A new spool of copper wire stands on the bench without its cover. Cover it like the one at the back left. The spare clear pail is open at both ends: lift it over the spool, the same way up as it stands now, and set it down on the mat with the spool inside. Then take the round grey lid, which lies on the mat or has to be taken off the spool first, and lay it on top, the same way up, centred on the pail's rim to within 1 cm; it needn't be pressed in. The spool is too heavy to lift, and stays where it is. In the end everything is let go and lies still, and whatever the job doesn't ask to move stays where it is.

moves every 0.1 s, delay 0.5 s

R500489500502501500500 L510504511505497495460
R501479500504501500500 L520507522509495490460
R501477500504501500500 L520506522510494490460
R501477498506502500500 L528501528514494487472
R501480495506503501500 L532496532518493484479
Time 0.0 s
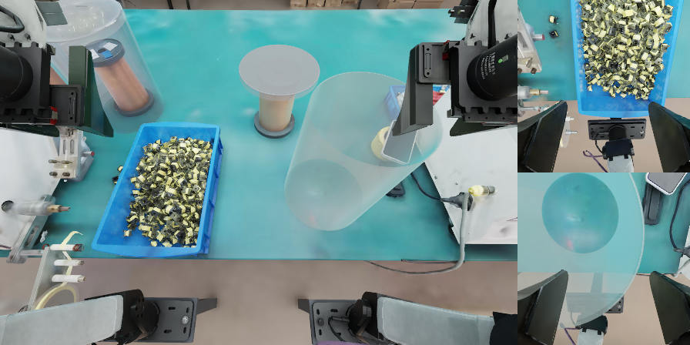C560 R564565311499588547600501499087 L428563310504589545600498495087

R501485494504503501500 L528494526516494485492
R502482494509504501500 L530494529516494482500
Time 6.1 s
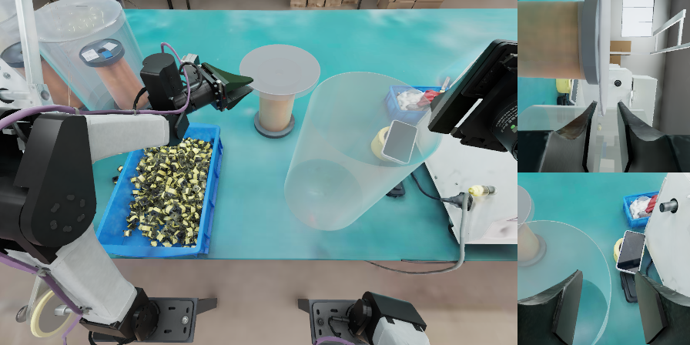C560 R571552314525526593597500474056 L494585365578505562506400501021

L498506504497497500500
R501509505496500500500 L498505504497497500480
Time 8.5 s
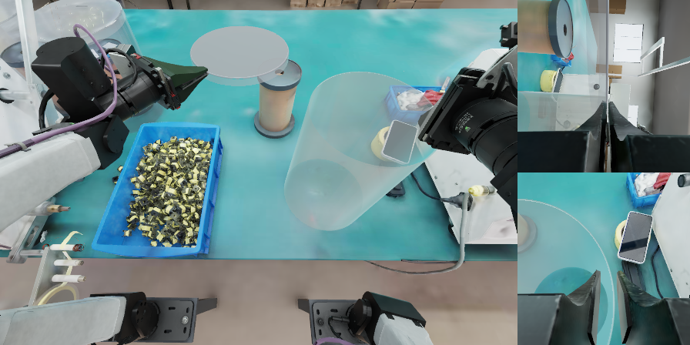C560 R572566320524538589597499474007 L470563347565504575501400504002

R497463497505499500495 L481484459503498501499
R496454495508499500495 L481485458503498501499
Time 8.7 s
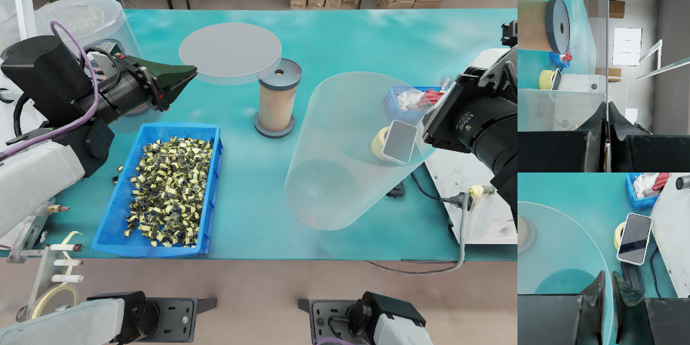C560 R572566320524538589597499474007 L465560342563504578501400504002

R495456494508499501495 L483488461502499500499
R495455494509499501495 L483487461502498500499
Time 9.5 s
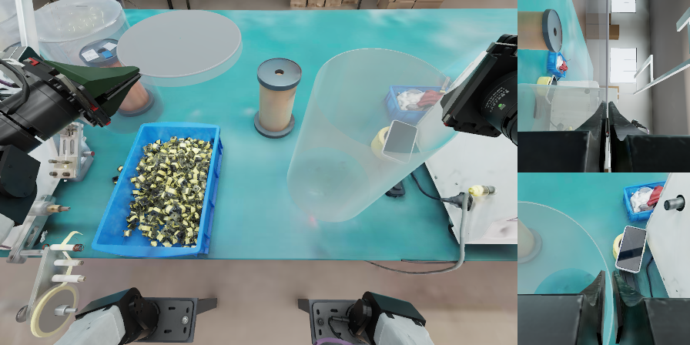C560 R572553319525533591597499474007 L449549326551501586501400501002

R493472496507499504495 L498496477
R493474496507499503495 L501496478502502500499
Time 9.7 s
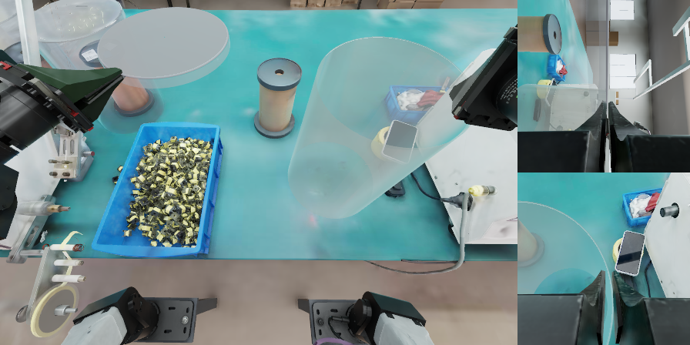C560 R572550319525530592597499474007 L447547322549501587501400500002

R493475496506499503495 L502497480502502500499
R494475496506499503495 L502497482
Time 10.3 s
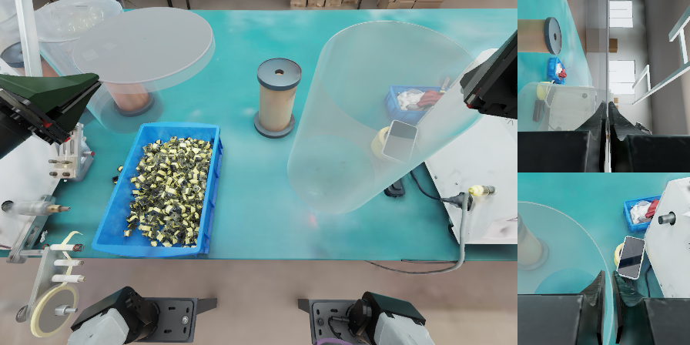C560 R571545318524528593597500475007 L442545317545500589501400500002

R494482496506499503495 L507497487503504501499
R494482496505499503495 L507497488503503501499
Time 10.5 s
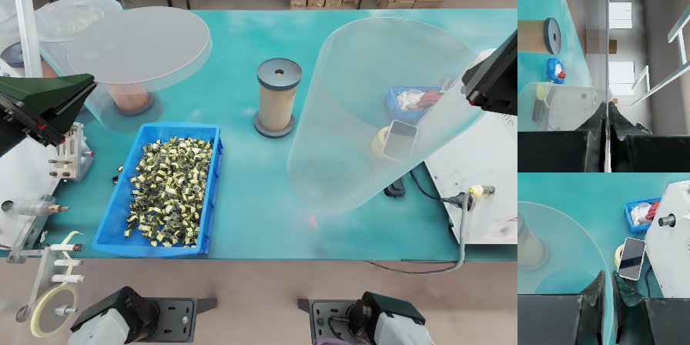C560 R571543318524528593597500475007 L441545316544500590500400500002

R495483496505499503495 L506497489503503501499
R495482496505499503495 L506497489503503502499
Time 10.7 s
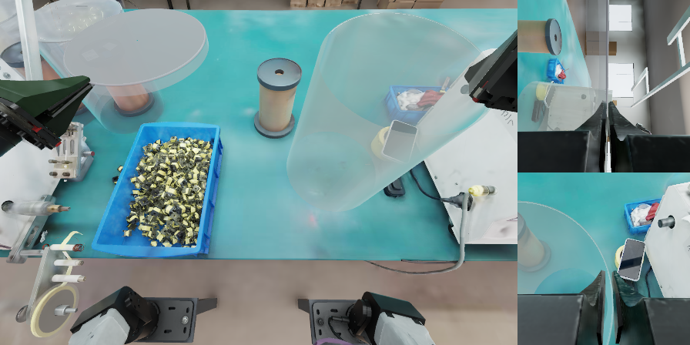C560 R571542318524527593597500475007 L440545315543501590500400501002

R496484497505499503495 L505499491502503502499
R496489497504499502495 L504501495
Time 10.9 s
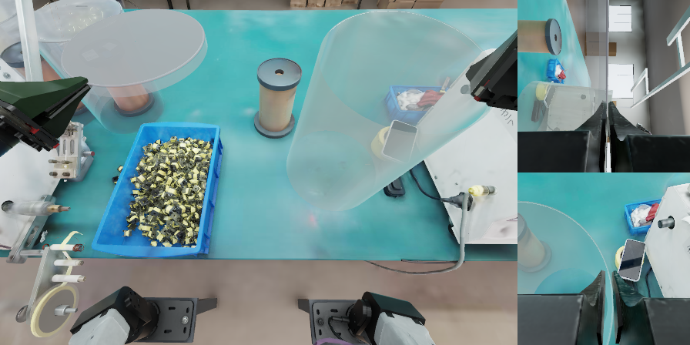C560 R571542318524527593597500475007 L441545314543501590499400501002

R497495498 L502502498
R498497498 L500502500
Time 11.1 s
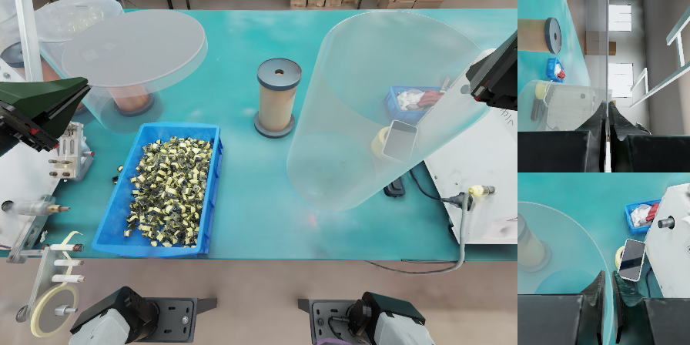C560 R571542318524527593597501475007 L441545314544500590499400501002

R500497498
R500497498
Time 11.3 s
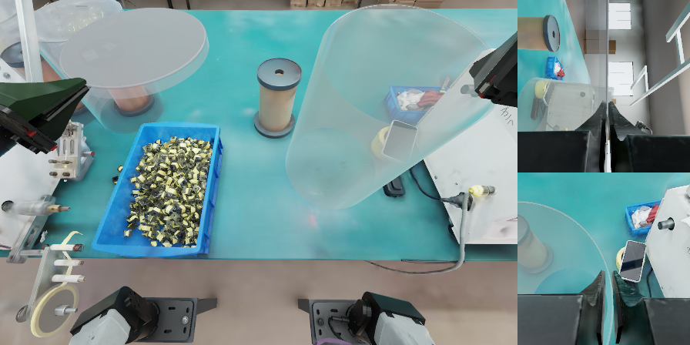C560 R570539318524525594597502475007 L442544312545499589500400499002

R500498499
hold
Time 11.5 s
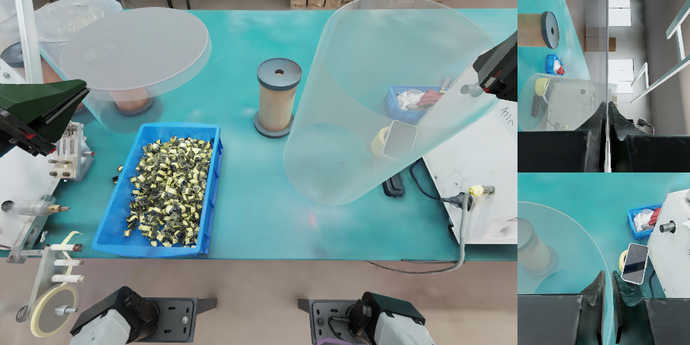C560 R570539318523525594597504475007 L442544311546500589500400500002

hold
hold
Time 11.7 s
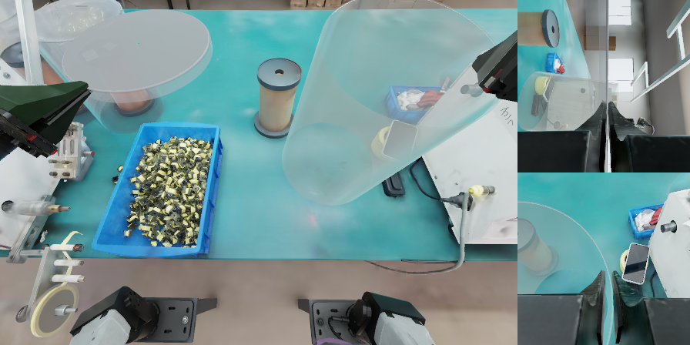C560 R570539318523525594597504476007 L442544311546500589500400500002

hold
R501485501503500502495
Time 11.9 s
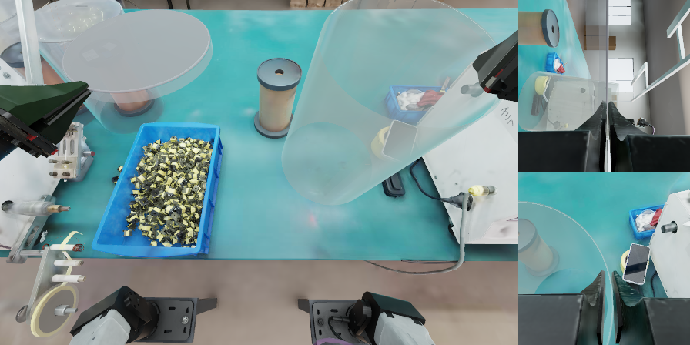C560 R569538317522524594597504476007 L442544311546500589500400500002

R500470502506501505495
R499467502507500505495
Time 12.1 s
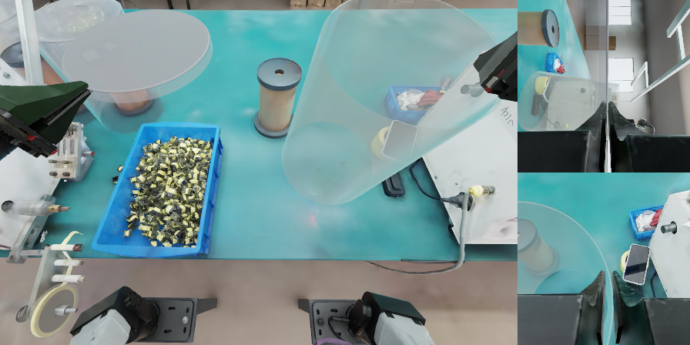C560 R569538317522524595597504476007 L442544311546500589500400500002

R498467509507501507495
R498472514505502509495
R499481516503502508495
R498485523503503508495
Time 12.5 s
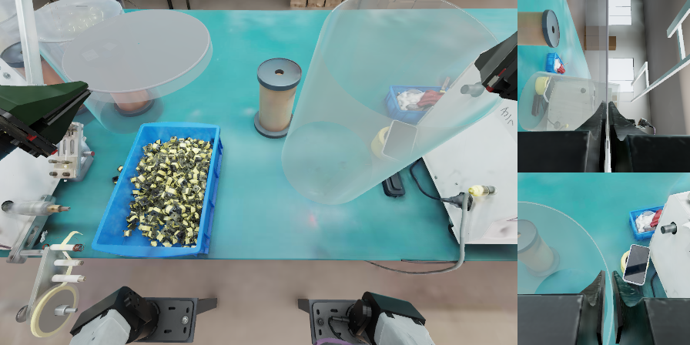C560 R569534317522521595597505477007 L442544311546500589500400499002

R495487529503505507495
R497489527503506506495
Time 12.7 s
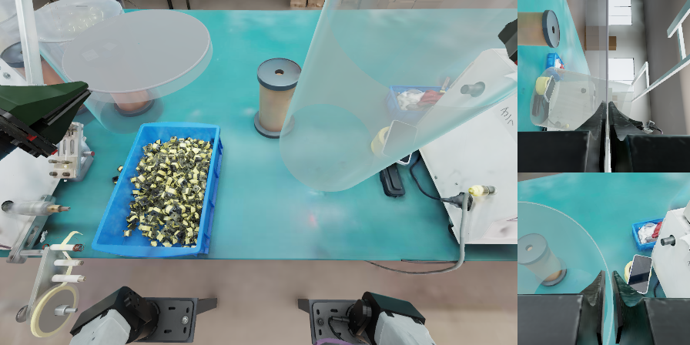C560 R568526316521515597597509477007 L442544311546500589501400499002

R500492533503508506495
R502492537504510505495
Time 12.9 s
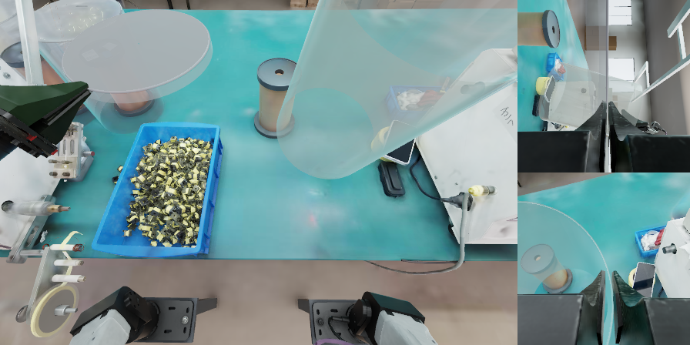C560 R568521319521512597597513477007 L442544311546500589501400499002

R502488533505510504495
R500490538505509504495
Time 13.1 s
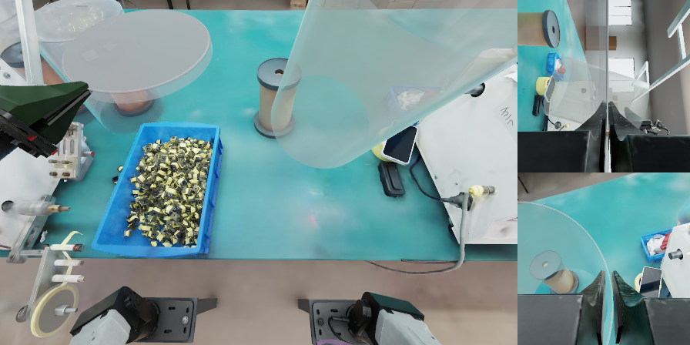C560 R566518322519511598596516479007 L442544311546500589501400499002

R500491540504510504495
R501490535504509503495
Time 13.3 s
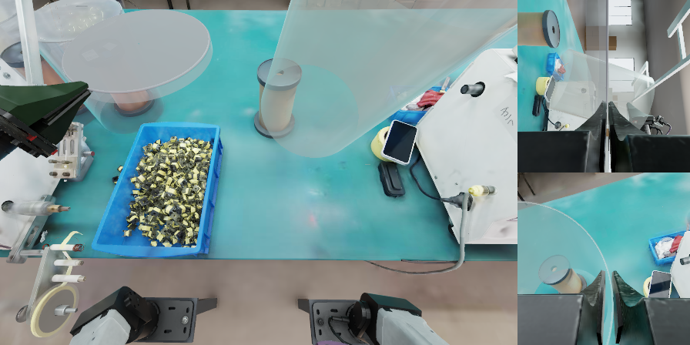C560 R564518326519512597596519479007 L442544311546500589501400499002

R499496538503508503495
R498501539501507503495
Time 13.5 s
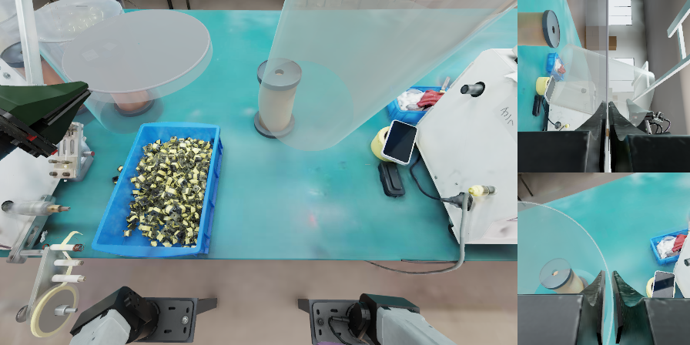C560 R563518330520513597595520477007 L442544311546500589501400499002

R499500534502507503495
R496506537500506503495
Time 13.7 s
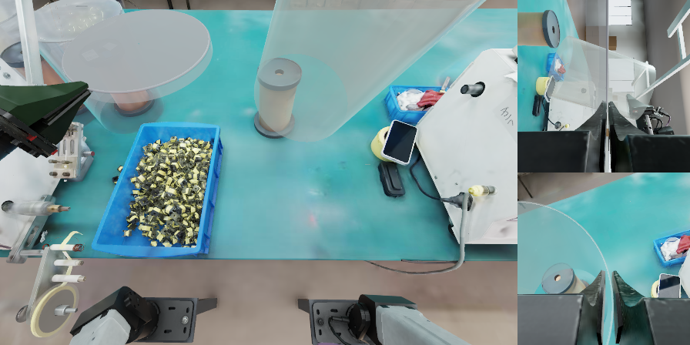C560 R561518337523513596594522475007 L442544311546500589501400499002

R494512537498505503495
R495509532499505502495
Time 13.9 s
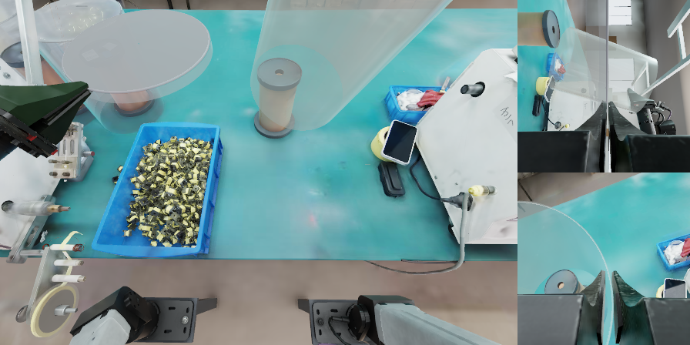C560 R560518342524514596594523474007 L442544311546500589501400499002

R494518532497504501495
R493524533495504500495
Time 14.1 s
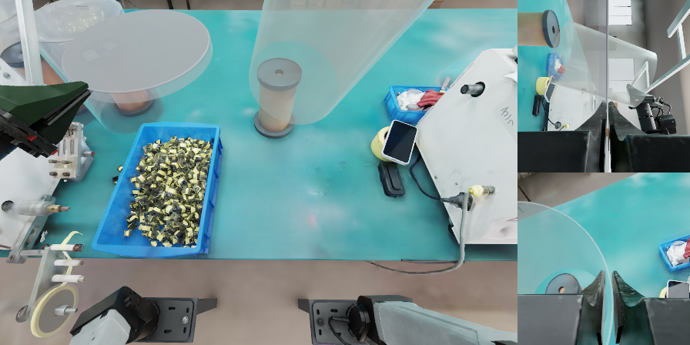C560 R559518348524514596593523473007 L442544311546500589501400499002

R495519529496504500495
R493525530495504499495
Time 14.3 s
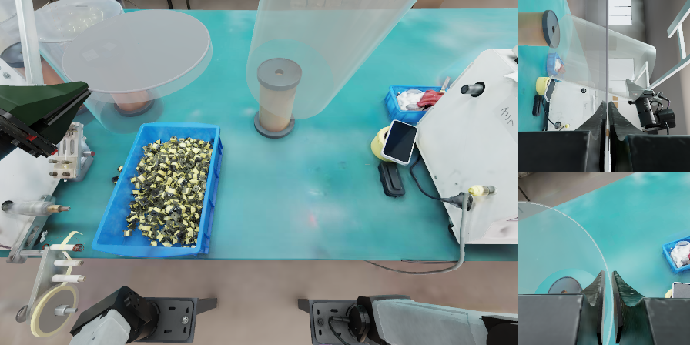C560 R557519353525515596593524472007 L442544311546500589501400499002

R492531529494503498495
R493527524495503498495
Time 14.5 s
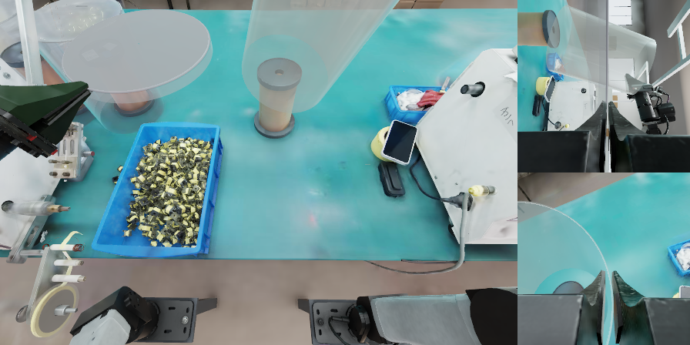C560 R556521357525517595593524472007 L442544311546500589501400499002

R492530526495503496495
R492532527495502495495
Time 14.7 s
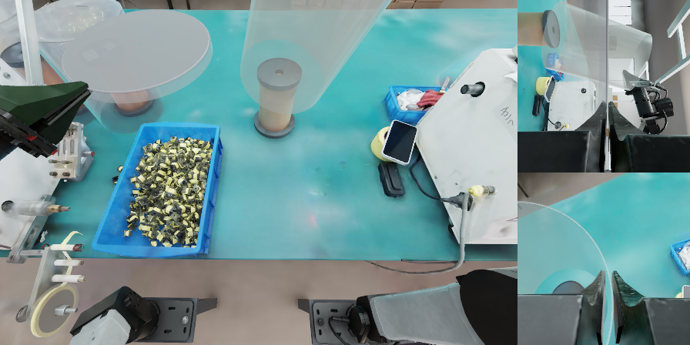C560 R554523361524519595593524472007 L442544311546500589501400499002

R494526523497502495495
R493531526496502493495
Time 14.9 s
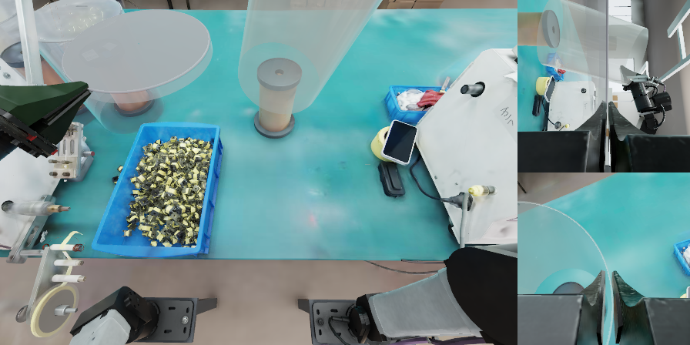C560 R552528365524522595593522471007 L442544311546500589501400499002

R492535527495501492495
R494533525496502493495
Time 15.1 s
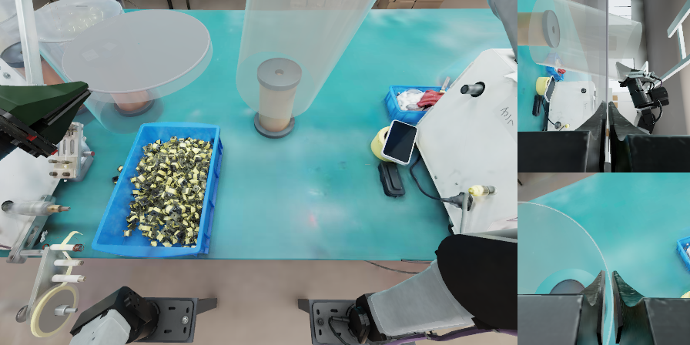C560 R550533368523525594594520471007 L442544311546500589501400499002

R493540527494501492495
R493544526493500491495
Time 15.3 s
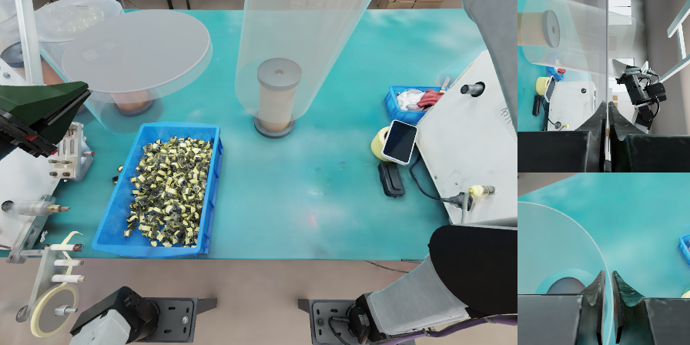C560 R548537371523528593594518472007 L442544311546500589501400499002

R495538523494500491495
R494544524493499491495
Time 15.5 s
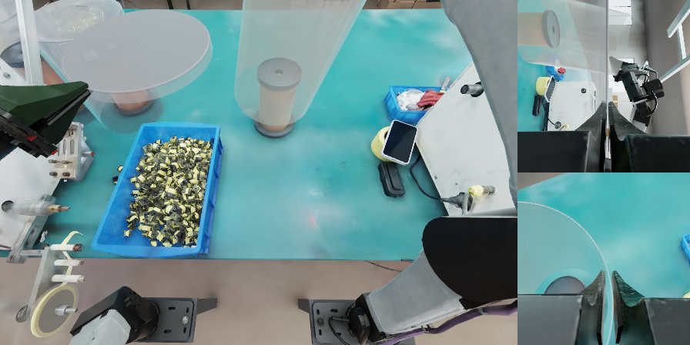C560 R546539373522529593595516472007 L442544311546500589501400499002

R493548524492499490495
R495540520494500492495
